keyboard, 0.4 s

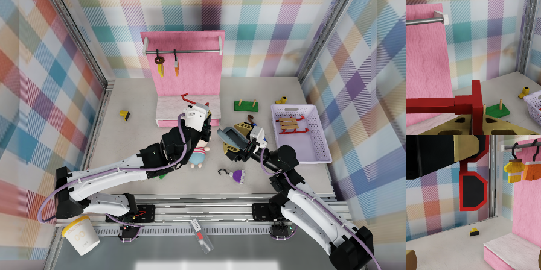R 94 643 363, -84 -17 51, 51 2 86, 79. L 5 565 412, 42 4 91, 91 1 -42, 4. Camera 954, 0 87 50, 100 1 0

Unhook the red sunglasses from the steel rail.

R> a12 r3 w2 q2 L> r1 s8 k1 l3 x4
